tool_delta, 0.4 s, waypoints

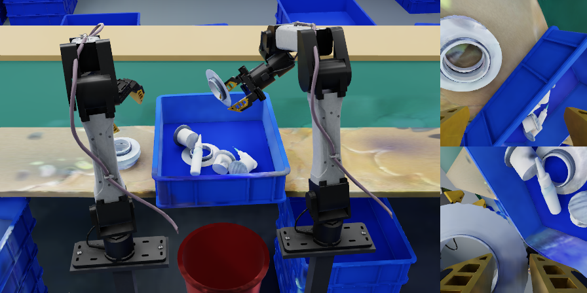R 20 673 1118, -81 55 -21, 58 71 -40, 31. L -248 714 1118, 37 88 30, 57 -47 68, 89. Camera 857, 0 59 81, 100 0 0

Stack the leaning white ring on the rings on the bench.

R481482490513496503497 L433561481440505549501
